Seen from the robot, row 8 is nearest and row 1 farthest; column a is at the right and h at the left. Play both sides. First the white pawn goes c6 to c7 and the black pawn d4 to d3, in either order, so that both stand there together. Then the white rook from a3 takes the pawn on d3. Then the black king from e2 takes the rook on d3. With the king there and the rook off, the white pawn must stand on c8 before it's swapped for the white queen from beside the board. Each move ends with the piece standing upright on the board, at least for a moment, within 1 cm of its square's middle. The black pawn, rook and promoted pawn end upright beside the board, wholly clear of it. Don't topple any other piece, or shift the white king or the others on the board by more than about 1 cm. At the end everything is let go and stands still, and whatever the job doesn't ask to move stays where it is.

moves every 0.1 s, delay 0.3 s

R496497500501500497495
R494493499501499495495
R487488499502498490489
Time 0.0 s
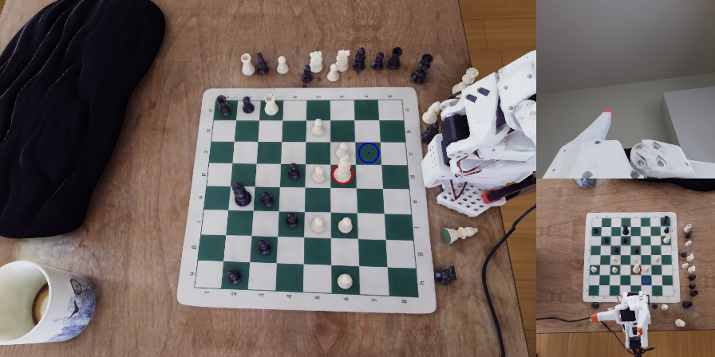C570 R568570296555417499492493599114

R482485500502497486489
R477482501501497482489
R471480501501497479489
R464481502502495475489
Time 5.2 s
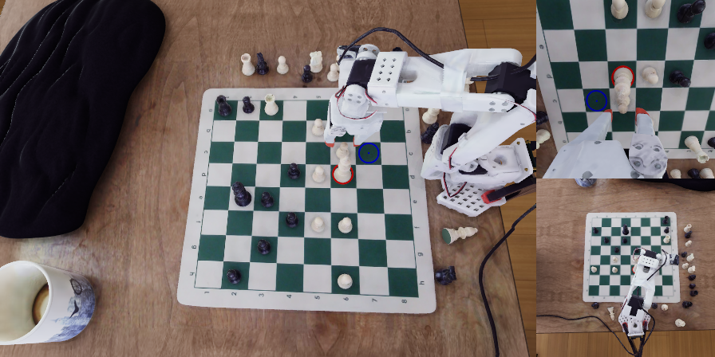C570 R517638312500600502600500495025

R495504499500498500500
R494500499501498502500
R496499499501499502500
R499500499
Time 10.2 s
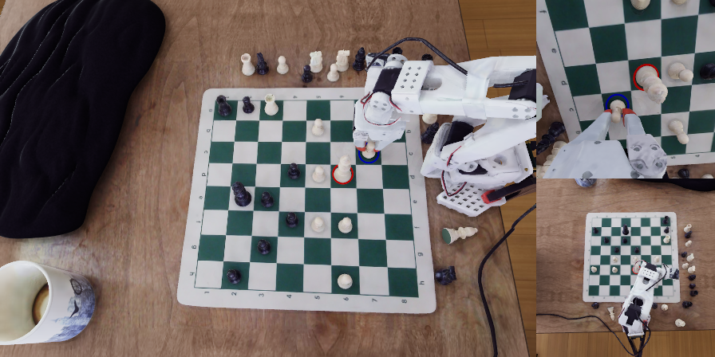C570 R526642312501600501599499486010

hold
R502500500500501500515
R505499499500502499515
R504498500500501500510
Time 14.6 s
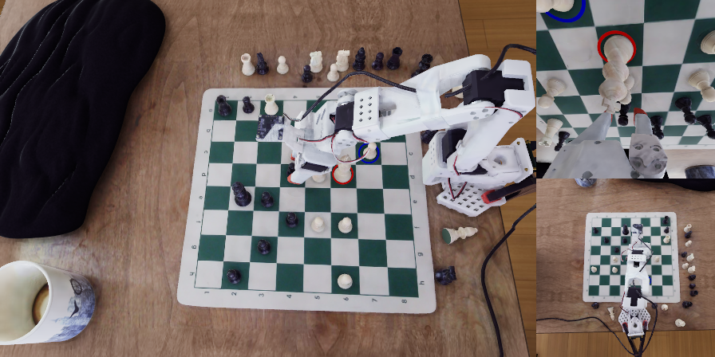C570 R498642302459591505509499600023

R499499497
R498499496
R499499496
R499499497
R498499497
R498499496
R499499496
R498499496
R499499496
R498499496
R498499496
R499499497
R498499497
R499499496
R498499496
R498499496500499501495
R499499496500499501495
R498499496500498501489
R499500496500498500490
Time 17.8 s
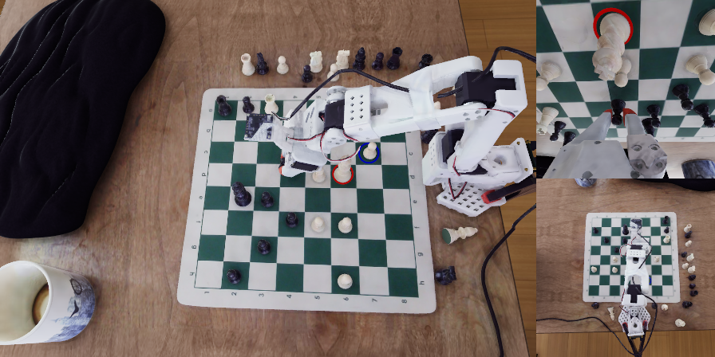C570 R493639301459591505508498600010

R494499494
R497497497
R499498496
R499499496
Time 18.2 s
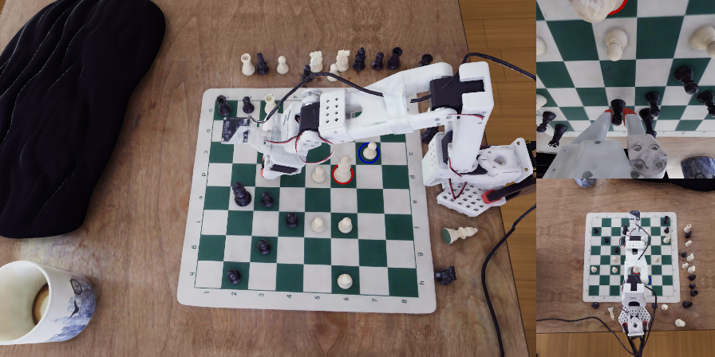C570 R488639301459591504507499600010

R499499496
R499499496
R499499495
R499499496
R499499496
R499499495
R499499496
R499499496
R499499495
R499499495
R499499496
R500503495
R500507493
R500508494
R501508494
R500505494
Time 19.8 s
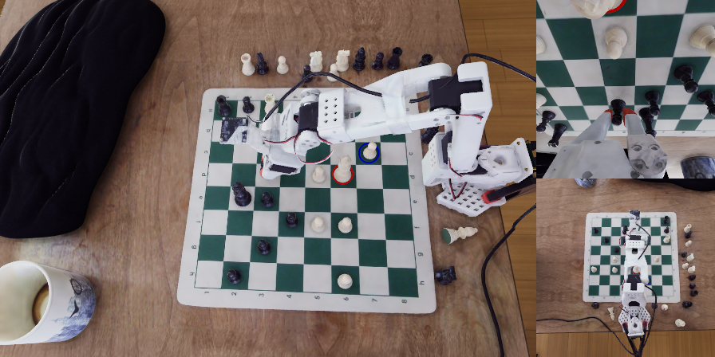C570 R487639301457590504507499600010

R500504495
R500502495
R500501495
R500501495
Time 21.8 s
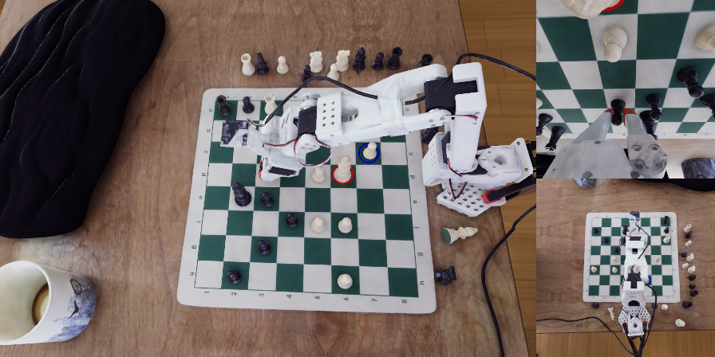C570 R487641301458590504507499600013

R500501500
R500500499
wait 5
R500501500500499500495
R500501500500500500495
R500500500500500500491
R499499500500500500492
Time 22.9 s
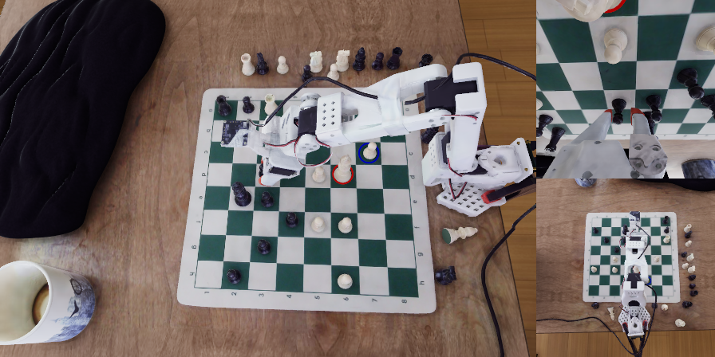C570 R487641301458591504507499600018

R500500500500500500494
R500500500500500500495
R499499500500500500495
R500500500500499500495
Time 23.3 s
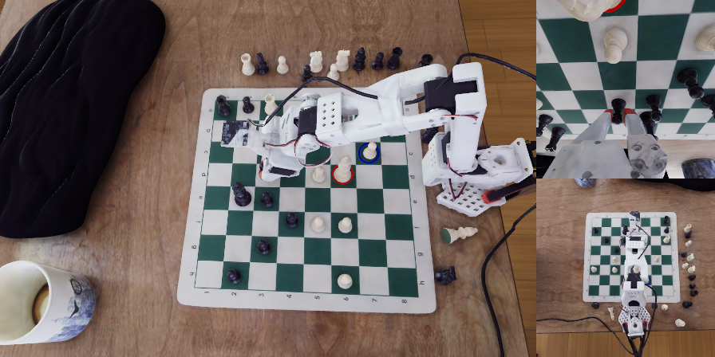C570 R487641301458591504507499600011

R502493493500497500505
R505488487500495499500
R514480473500489500500
R521474461500484500500
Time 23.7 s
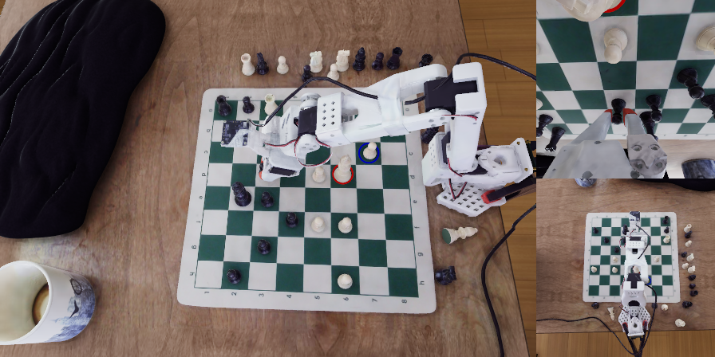C570 R487640301458591504507499600010

R522479449500477500500
R523488441500472500500
R517495437500471500500
R509498436500472501500
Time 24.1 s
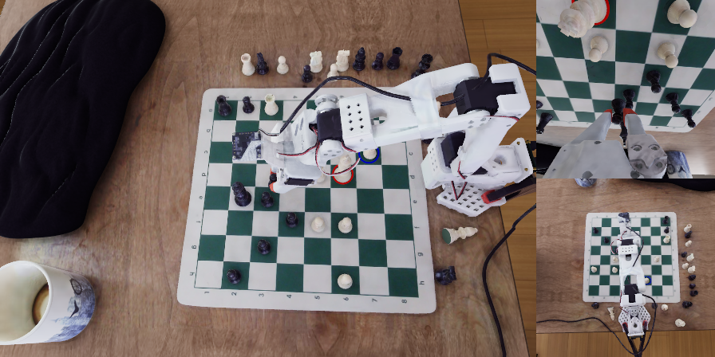C570 R494631288457590496487499599010

R499500435500476501500
R492501436499479501500
R489510445499485501500
R487518453499489502500
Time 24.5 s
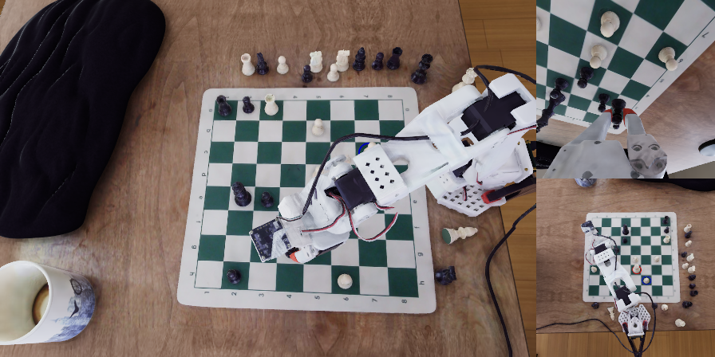C570 R498631262463591480451499587010

R491516469499493502500
R496511479498495503500
R499504490499497502500
R502499496
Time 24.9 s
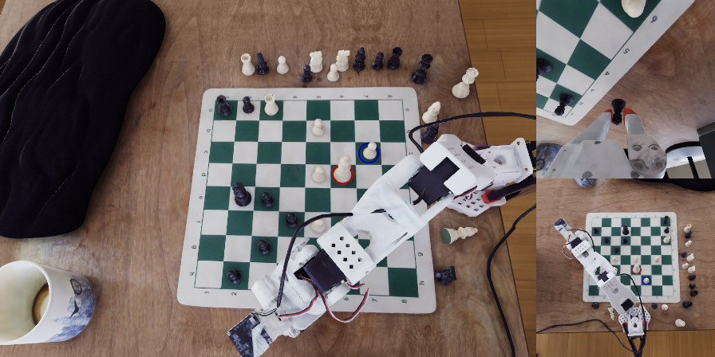C570 R493639245466591475439498579010

R502497496
R503498496
R503497496
R502497496
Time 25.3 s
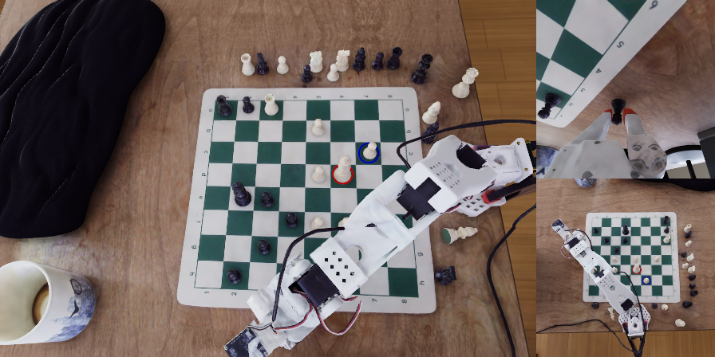C570 R492640244465590474438498579010

R503498496
R503498496
R503499496
R503499496
R503499496
R503499496
R503499496
R503499496
R503498496
R502499496
R502499496
R503499496
R505503495500498499500
R507508494501497498500
R507508493501496500500
R506507493501495500500
R504503495501496500500
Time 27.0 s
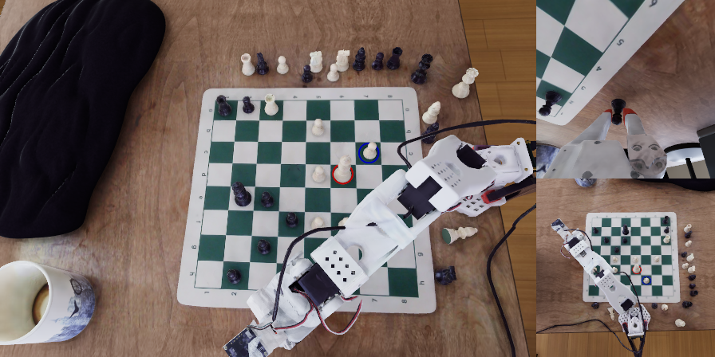C570 R492640244465590474438498579010

R503501495500497501500
R503501496
R502499496
R503499496
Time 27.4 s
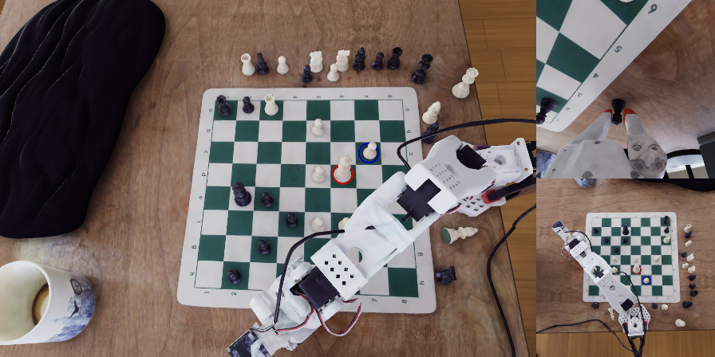C570 R492642243465590475438498578010

R503499496
R503499496
R503499496
R503499496
R503500496
R503500496
R503500496
R503500496
R503500496
R503500496
R503499496
R502500497
R502500497
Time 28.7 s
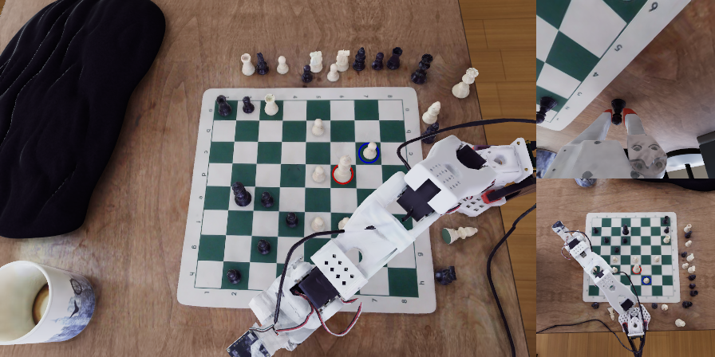C570 R492642243465590474437498578010

R498500502500501500517
R494500507500503500517
R495497506500502500513
R498495505
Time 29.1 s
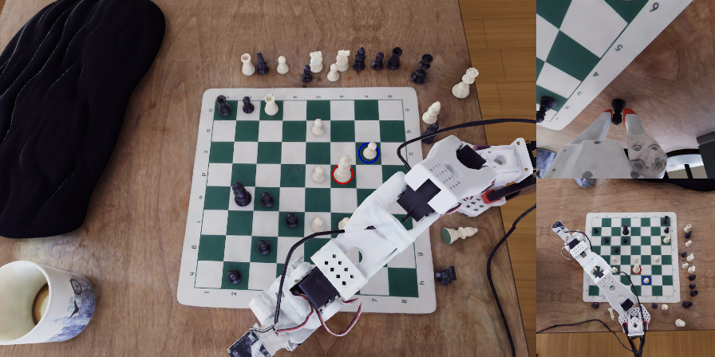C570 R492642243465590474437498578014

R498486515500504500500
R498479525500508500500
R495483544500514500500
R495489558500519500500
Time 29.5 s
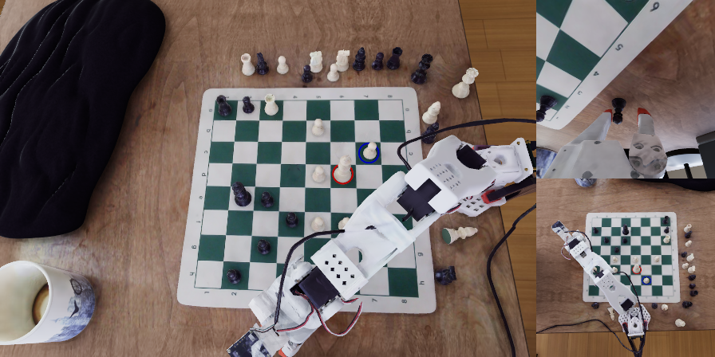C570 R492639245465590474438498578027

R495496567500524500500
R497499568500525500500
R498501571499529499500
R497500570499531500500
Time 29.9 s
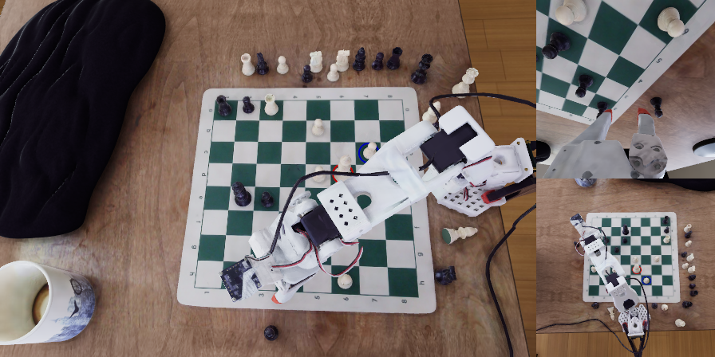C570 R490634266459590484459498591027

R498501570499530499500
R498500571500530499500
R498499571500529499500
R497499570499528500500
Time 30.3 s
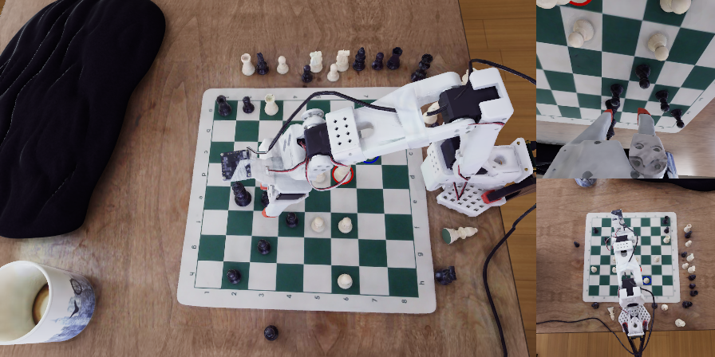C570 R488634295457590501499498600027

R497498560500524501500
R499498551500520501500
R500498533500512500500
R501498519500507500500
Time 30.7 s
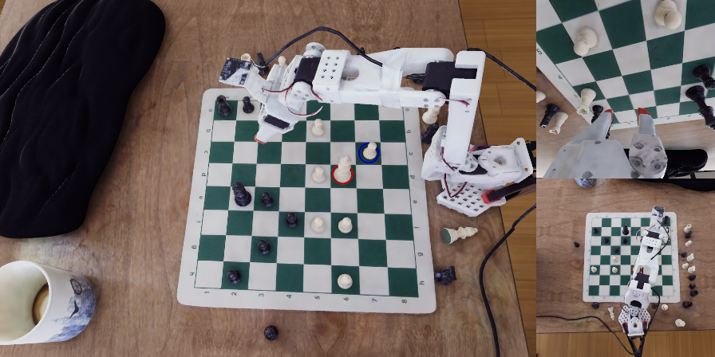C570 R487635323461591516536499593027

R500498507500503500500
R500497502500501501500
R500498501
hold
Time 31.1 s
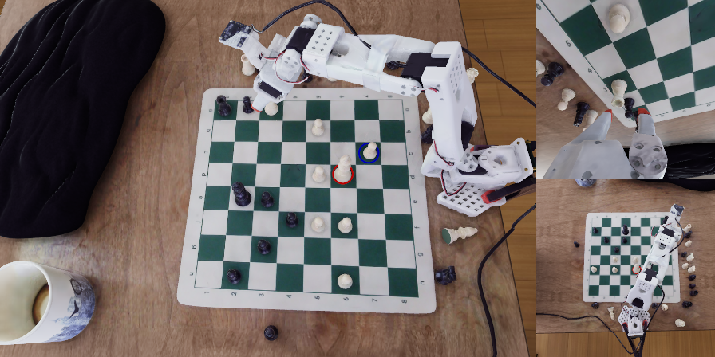C570 R486634331463591520545499589027

R500499502
R500498502
R501499502
R501499502
hold
R500499502
R500499502
R500498502
R501499502
R500499502
R500499502
R503501503
R505503505500503501500
R506508505500504501500
R507511506500504501500
R504512500499501500500
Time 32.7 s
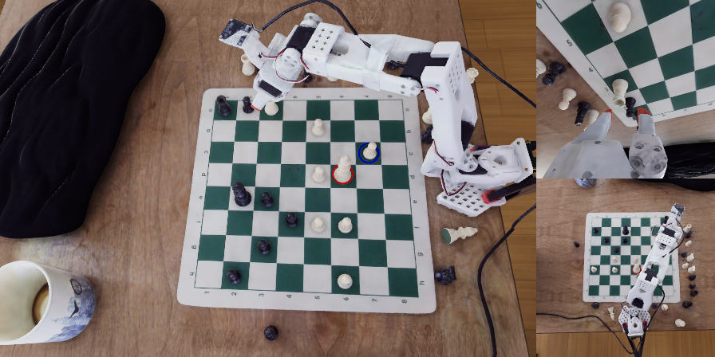C570 R487635331463591520545499589027

R499511493499498499500
R498506493
R499502496500499500500
R499501498
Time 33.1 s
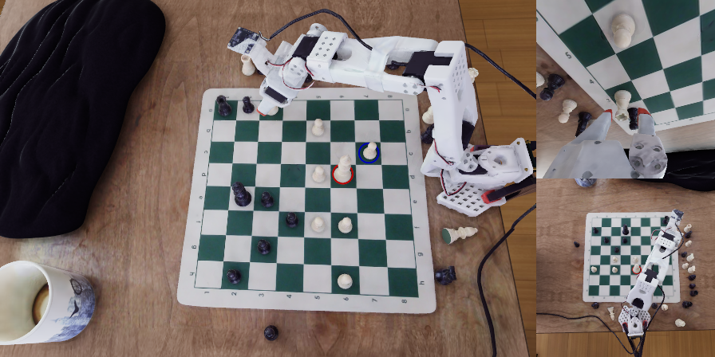C570 R488639332462590521546499589027

R500499500
hold
hold
hold
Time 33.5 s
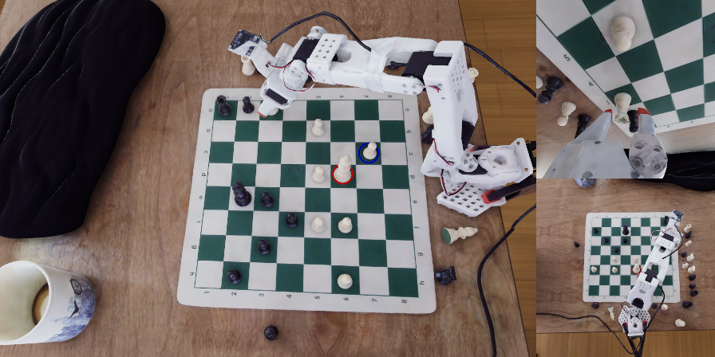C570 R488640332462590521546499589027

hold
R499500499499500500495
R500500500500501500495
R499499500500500501489
R499499499500500500489
R500500500500500500490
R499500500500500500492
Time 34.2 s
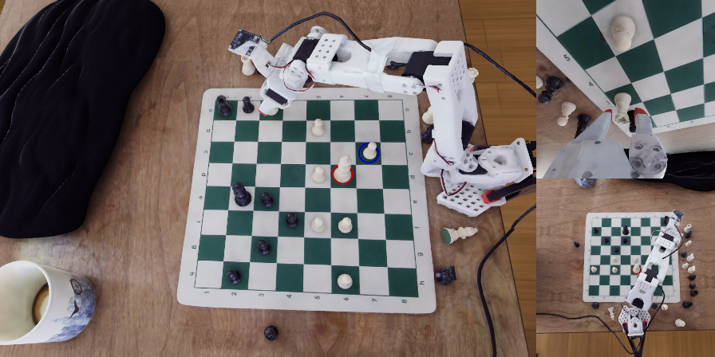C570 R488640332462590521546499589020

R499499499500500500493
R499499499500500500495
R499500499500500500495
R500496496500499500505
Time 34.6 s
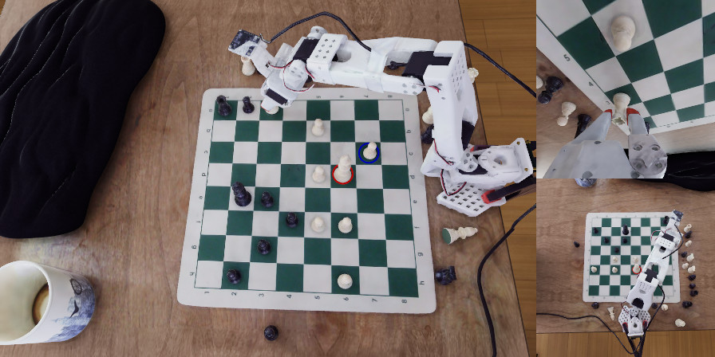C570 R488640332462590521546499589014

R501493493500497500500
R499492481500493500500
R497493470500489501500
R498497458500485501500
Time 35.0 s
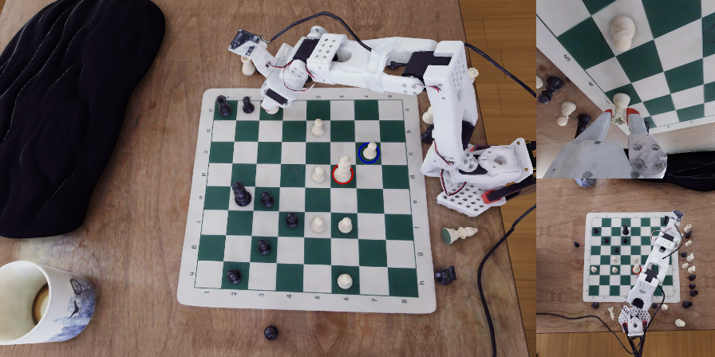C570 R488638331462590521546499589014

R499499450500482500500
R498500451500481500500
R498500455500482501500
R500500468500487501500
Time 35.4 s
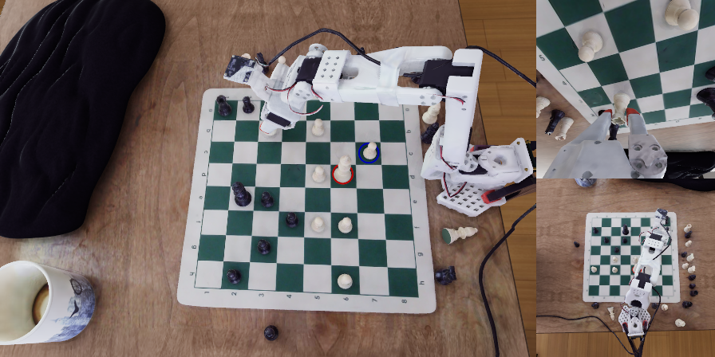C570 R488637314459591512525499597014

R500499478500492500500
R499499492
R499499501500501500500
R500499503
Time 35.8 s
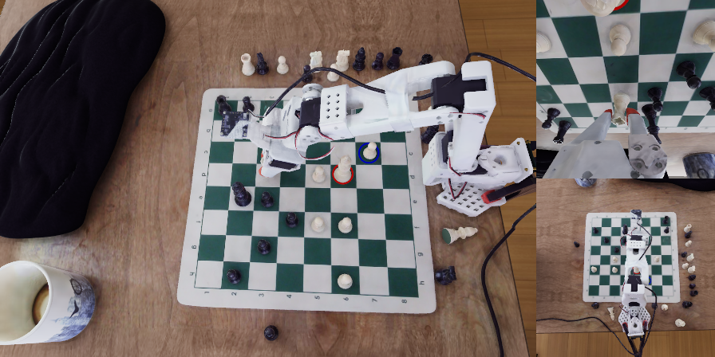C570 R488637300458591504506499600014

R500499503
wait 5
R500504503
R501508505500502499500
R501508505500503499500
R501509504
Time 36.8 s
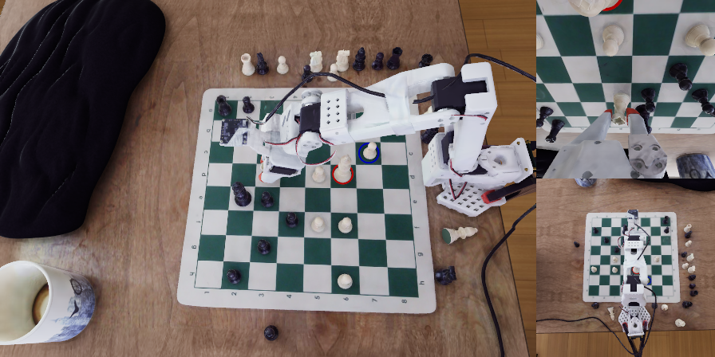C570 R487637300457590503505499600014

R501507503
R501505503500501500500
R501502503
R501500502
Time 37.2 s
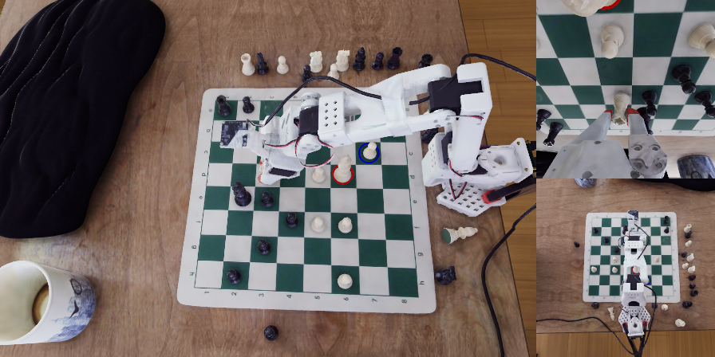C570 R487640300457590503505499600014

R501501502
R501501502
R501501502
R501501502
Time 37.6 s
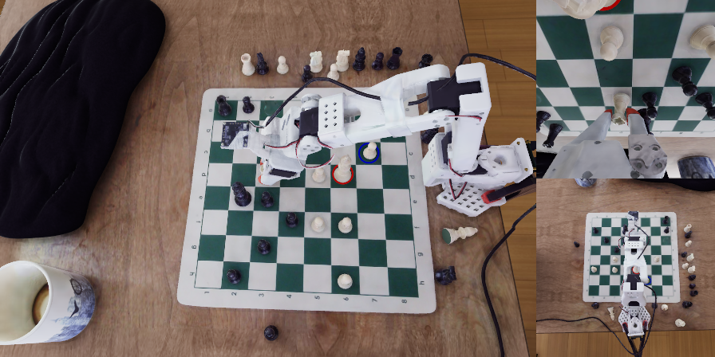C570 R487640300457590503505499600014

R501501502
R501501502
R501501502
R501501502
R501501502
R501501502
R501501502
R501501502
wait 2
R500501503500501500514
R500500505500502500508
R501500504500502500505
R501500502
R500500499
R499500497500499500500
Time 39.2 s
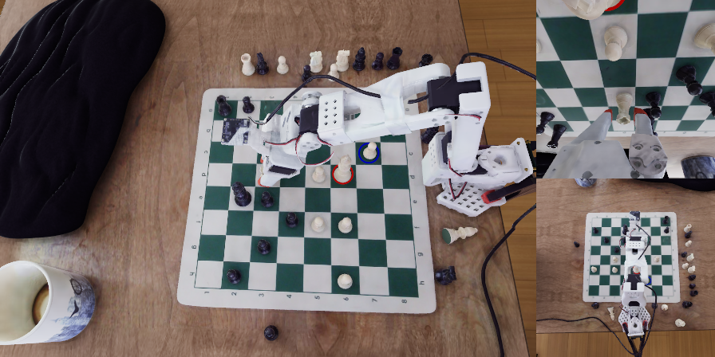C570 R487640301457590504508499600023

R499500498
R499499499
R499499498
R499499498
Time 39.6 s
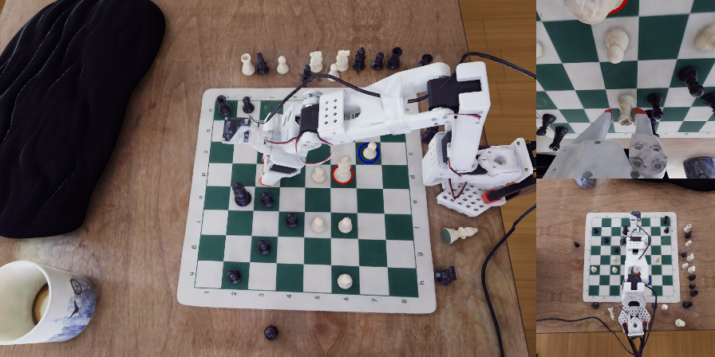C570 R488640301458590504508499600023

R499499499
R499499499
R499499498
R499499498
hold
R499499498
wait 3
R499499499500499500495
R499499499500499500495
R499499499500499501489
R499500499500499501490
R499500499500499500492
R500500499500499500493
R500499499500499501495
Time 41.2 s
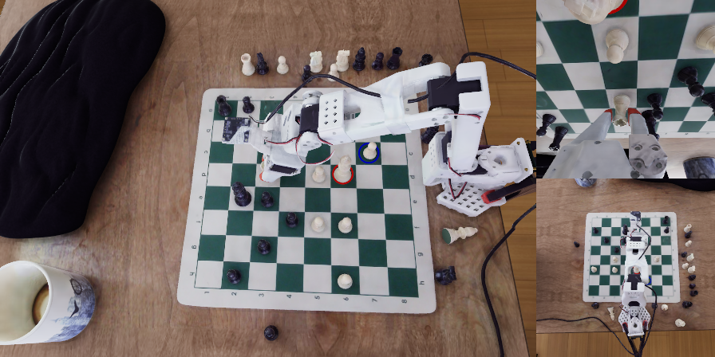C570 R488640301458590504508499600014

R499499499500499500495
R503495493500498499505
R506487488500496500500
R516478476500490500500
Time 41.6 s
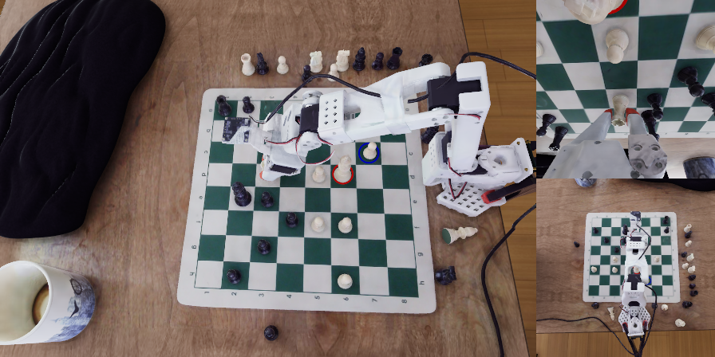C570 R488640301458590504508499600014

R526474464500484499500
R530480451501475500500
R531489442501468500500
R525496438501468499500
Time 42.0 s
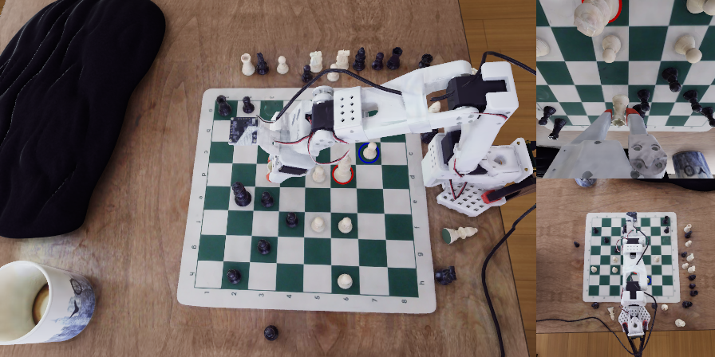C570 R494632294457590500498499600014

R517499437500469500500
R509502436501471500500
R501501435500473502500
R496511442500481502500
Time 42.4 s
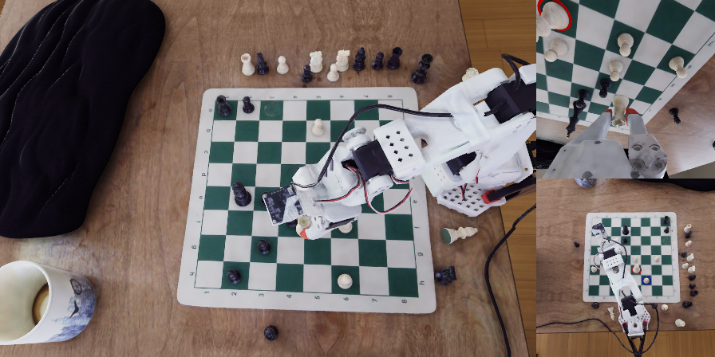C570 R504630270462591483457499590014

R492518450499486502500
R494517466499491502500
R497511479498494503500
R500504490499496502500
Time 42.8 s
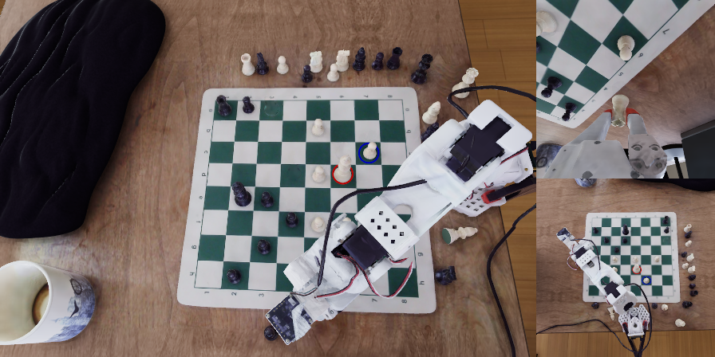C570 R502635248468592475435498576014

R502499497500498500500
R503498497
R502498496
R502498496
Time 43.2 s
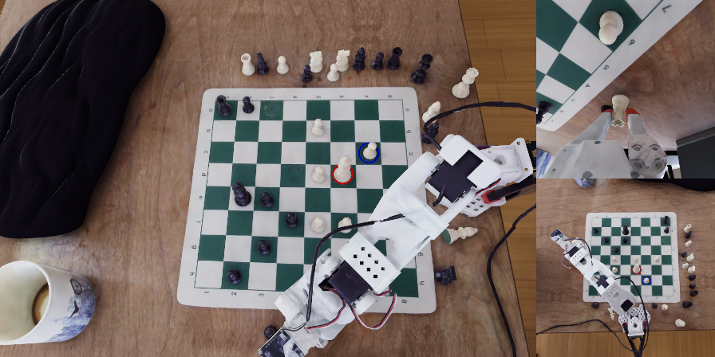C570 R501639244468591473433498574014

R503499496
R502498496
R502498496
R502499496
R502498495
R502498496
R502498495
R502498496
R502498496
R502498495
R502498496
R502497496
R505502495500497500500
R507507494501496499500
R507507494501495500500
R505506493500495501500
R504504495500497501500
R504504497
R503501497500498500500
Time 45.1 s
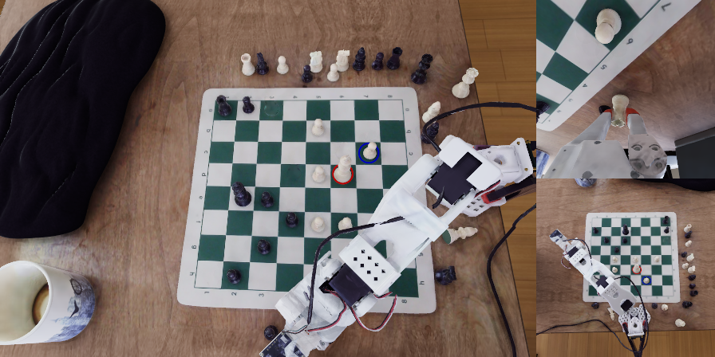C570 R501640243467590472432498574014

R503500497
R503499496
R503500497
R504501497
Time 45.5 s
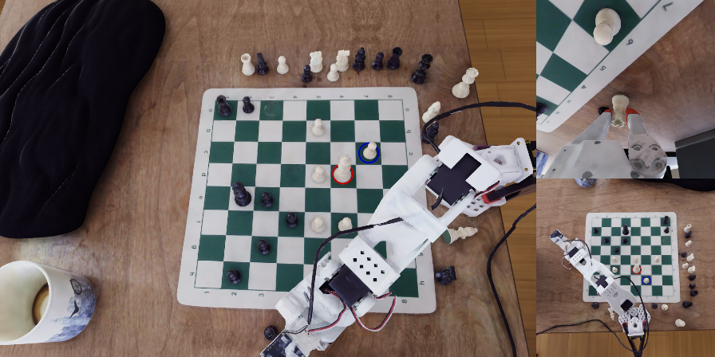C570 R501640243468591472432498574014

R504500496
R503500496
R503500496
R503500496
R503501497
R504501497
R504500497
R503499496
R503500496
R503500496
R499500501500500500517
R496500505500502500517
R497498504500502500512
R499496503
R498487512501503500500
R496477520500506500500
